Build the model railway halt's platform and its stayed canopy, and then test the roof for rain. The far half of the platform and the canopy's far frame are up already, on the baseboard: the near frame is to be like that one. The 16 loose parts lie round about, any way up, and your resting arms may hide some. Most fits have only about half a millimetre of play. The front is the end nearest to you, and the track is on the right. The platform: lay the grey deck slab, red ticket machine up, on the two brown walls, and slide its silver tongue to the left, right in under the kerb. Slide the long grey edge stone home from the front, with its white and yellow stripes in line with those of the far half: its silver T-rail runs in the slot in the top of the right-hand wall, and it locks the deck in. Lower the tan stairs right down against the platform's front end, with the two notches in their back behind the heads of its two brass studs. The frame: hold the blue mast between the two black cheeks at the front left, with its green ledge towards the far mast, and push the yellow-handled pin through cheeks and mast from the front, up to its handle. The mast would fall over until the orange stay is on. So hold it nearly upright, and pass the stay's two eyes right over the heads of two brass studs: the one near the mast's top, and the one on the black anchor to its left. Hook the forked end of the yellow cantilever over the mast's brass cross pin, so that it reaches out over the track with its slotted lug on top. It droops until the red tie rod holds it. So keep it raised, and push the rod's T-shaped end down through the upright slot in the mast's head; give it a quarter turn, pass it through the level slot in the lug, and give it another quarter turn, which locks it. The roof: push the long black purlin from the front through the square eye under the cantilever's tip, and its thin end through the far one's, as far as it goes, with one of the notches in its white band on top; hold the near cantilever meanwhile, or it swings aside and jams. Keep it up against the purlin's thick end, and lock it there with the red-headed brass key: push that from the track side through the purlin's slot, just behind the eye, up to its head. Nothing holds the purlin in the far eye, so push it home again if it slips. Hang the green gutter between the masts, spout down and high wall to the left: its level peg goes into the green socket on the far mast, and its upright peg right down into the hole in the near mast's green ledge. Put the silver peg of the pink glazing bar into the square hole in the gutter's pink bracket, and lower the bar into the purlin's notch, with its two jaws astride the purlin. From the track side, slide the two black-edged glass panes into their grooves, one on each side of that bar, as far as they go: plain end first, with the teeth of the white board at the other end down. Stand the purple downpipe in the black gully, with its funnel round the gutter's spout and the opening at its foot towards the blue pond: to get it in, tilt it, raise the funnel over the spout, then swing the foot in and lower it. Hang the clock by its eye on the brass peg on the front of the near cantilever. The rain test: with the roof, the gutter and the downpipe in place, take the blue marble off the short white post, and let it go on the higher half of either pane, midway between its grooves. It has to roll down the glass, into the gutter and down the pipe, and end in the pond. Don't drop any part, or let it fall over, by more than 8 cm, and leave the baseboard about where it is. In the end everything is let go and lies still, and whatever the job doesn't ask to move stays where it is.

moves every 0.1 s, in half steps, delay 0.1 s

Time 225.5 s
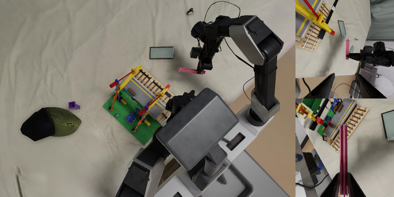C578 R554726329485590459501542591013 L541702298541561567513423562042

R496448429482492502490
R496450429483492501490
R498454434486494501490
R502466453489496501490
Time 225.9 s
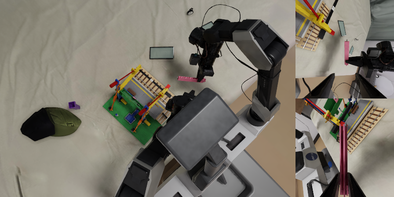C578 R552717315485584448495552585013 L541702298541561567513423562042

R505470461490496499490
R504472463490496499490
R502472464490496499490
R505474470493496499490
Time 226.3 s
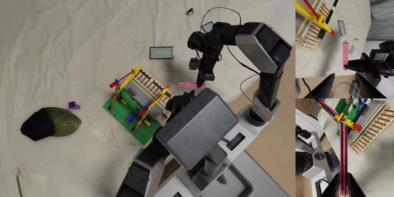C578 R551714310485581444492556582013 L541702298541561567513423562042

R507478474494498497490
R506480478494500497490
R505482480494498497490
R506484481494498497490
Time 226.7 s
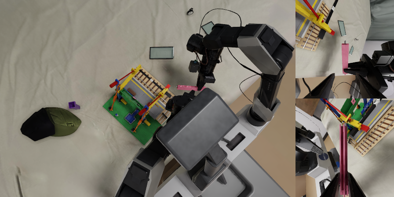C578 R550711306486580441491558581013 L541702298541561567513423562042

R506482481494500497490
R508482483
R508486485
R508490491
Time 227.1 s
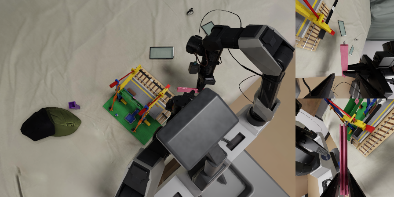C578 R550709304486578440490560580013 L541702298541561567513423562042

R508492494
R507492495
R508492497
R508492497
R507494495
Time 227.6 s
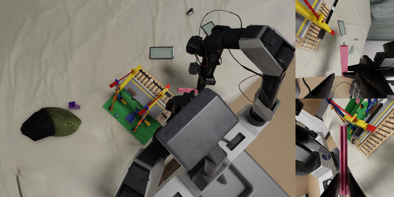C578 R550709303487578439490560579013 L541702298541561567513423562042

R504496498
hold
hold
hold
